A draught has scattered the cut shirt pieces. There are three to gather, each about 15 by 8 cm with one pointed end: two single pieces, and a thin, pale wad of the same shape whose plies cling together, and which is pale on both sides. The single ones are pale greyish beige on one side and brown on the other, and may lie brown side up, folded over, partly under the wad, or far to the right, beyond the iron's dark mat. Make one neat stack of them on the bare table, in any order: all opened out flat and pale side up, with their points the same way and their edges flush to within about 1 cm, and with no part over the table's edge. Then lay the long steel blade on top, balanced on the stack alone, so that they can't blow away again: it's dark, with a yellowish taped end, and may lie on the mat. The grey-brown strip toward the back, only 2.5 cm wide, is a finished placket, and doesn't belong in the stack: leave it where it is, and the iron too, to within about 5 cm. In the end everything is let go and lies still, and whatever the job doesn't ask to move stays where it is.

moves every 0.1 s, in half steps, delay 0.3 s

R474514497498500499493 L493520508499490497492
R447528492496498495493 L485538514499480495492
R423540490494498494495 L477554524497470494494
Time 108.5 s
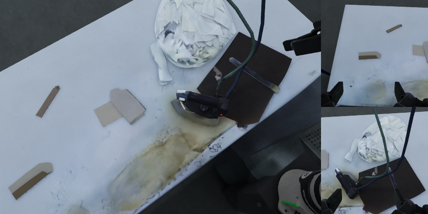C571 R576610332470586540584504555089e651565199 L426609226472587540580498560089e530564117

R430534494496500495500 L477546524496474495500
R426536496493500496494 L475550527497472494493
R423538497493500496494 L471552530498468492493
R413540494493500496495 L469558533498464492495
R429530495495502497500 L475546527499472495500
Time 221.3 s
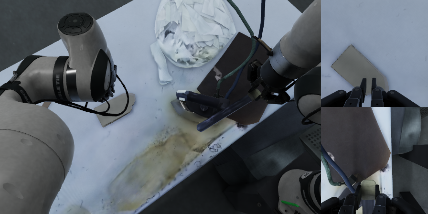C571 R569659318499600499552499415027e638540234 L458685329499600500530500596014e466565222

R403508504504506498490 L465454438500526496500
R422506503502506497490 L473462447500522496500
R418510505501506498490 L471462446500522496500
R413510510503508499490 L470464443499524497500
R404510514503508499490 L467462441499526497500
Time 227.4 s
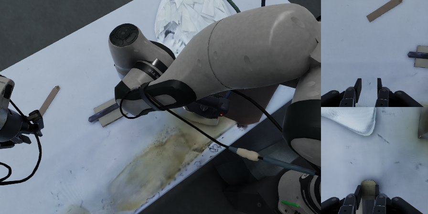C571 R481703336501600500550499414027e560566283 L414661287501600500582499557031e465543191

hold
hold
hold
hold
hold
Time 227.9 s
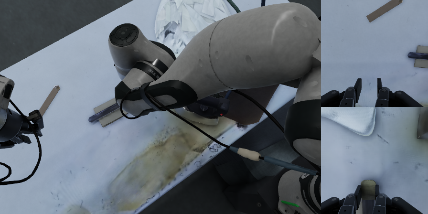C571 R481703335501600500551500414027e560565283 L414661287500600500582499557031e465543191

hold
R499500502500500500515
R499500502500500500515
R499500502500500500515
R500500500500500500508
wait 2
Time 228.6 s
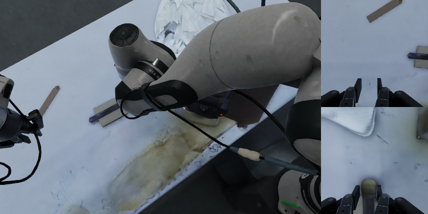C571 R481703335501600500551500414038e560565283 L414661287500600501582499557031e465543191

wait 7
R500454500
R500410500
R511370493
R523346484
R543340474
R557346466
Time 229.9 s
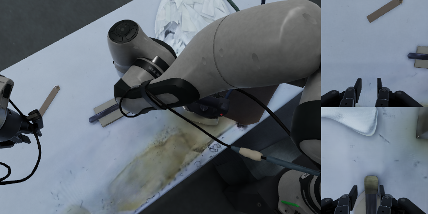C571 R480697336499600501551501414042e562562282 L414661287500600500582499557031e465543191

R575364458
R590378453
R605398448
R614412444
R614430444
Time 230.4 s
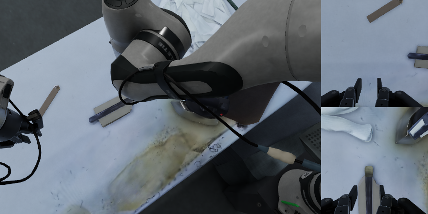C571 R485669333499600501551501414042e576549274 L414661287500600500582499557031e465543191

R610442446
R600452452
R574466464
R562470469
R554474476
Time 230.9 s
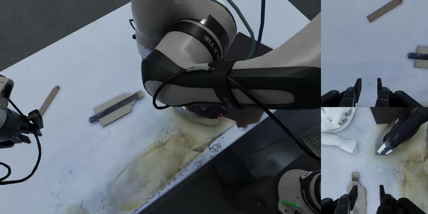C571 R500655326500600501551501414042e592539264 L414661287500600500582499557031e465543191

R547476479
R542478483
R537480484
R530482488
R527484490
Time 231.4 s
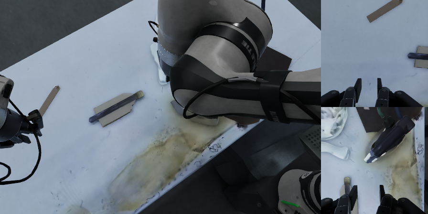C571 R511649320500600501550501414042e604536257 L414661287500600500582499557031e465543191

R524486491
R523486493
R523486493
R517488494
R514490496
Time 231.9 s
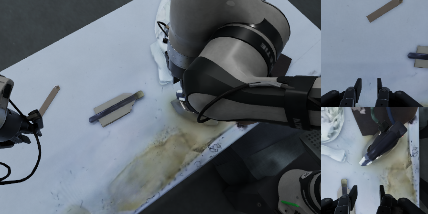C571 R515647318500600501550501414042e608535255 L414661287501600500582499557031e465543191

R508492498
R507494500
R504494500
R502496501
R497496501
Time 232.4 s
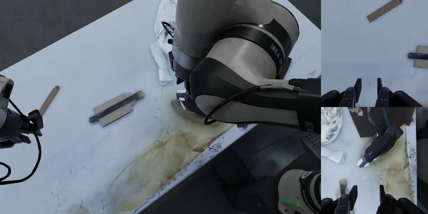C571 R518646317500600501550501413042e611535253 L414661287501600500582499557031e465543191

R495496501
R495498501
R495498501
R495500501
R496500500
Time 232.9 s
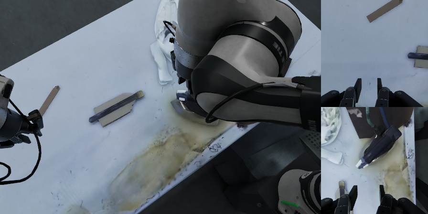C571 R519646317501600500550500413042e611535253 L414661287501600500582499557031e465543191

R496502500
R497502501
hold
hold
hold
